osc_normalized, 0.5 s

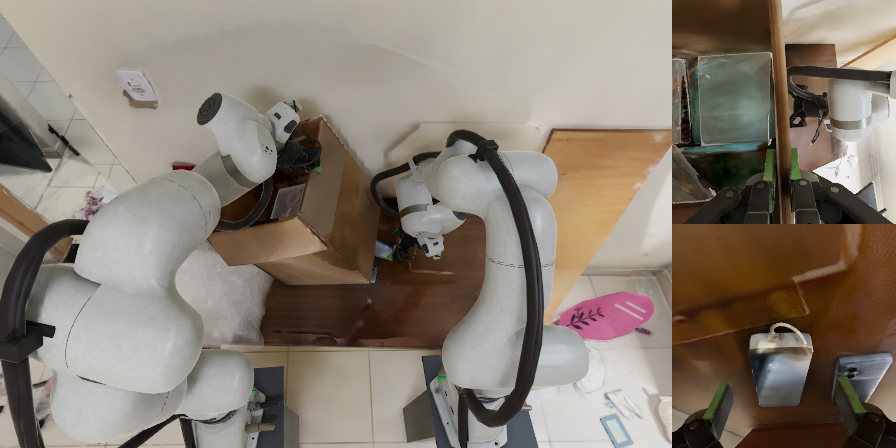R 476 -192 52, 14 44 -89, -95 32 1, 91. L 492 45 495, 20 -52 -83, -20 -85 48, 15. Camera -136 18 1304, 50 -2 -87, -7 -100 -2

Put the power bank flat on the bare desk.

[0.010, 0.035, -0.028, 0.000, 0.000, 0.000, -0.99, 0.000, 0.000, 0.000, 0.000, 0.000, 0.000, 1.00]
